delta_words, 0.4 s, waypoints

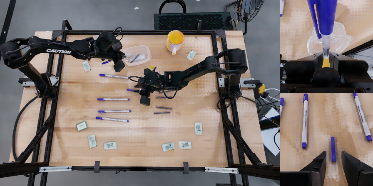R -26 939 327, -76 64 10, 13 0 99, 20. L -89 885 488, 63 72 29, -42 0 91, 8. Camera 972, -1 95 31, 100 1 0

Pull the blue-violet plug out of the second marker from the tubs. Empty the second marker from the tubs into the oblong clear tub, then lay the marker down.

R right 0 open 1 L right 5 down 3 away 3 tipaway 5 cw 3 tipleft 6 close 8
